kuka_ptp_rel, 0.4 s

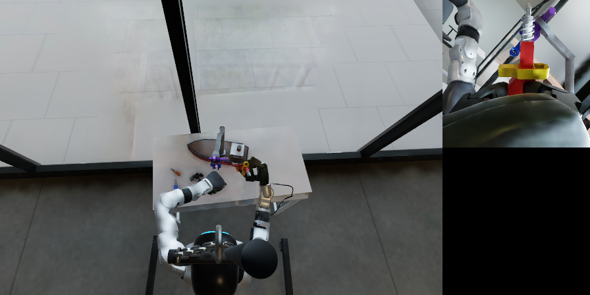R joints -23 -9 -17 14 8 -27 23, 333 -108 243, 8 97 25, 70 -23 68, 16, tips -28 74 131, -23 91 128, -57 44 58. L joints -77 31 -105 16 1 10 5, 287 8 39, -29 5 -96, 44 -88 -18, 24, tips 23 62 121, 23 90 125, 50 34 46. Camera 26 -8 1100, 42 -2 -91, -2 -100 1

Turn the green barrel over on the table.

R: GRIP(0.0)
L: PTP_REL {A1 3.11, A2 -1.74, A3 5.11, A4 -7.04, A5 -5.31, A6 22.06, A7 -0.19}
L: GRIP(0.0)
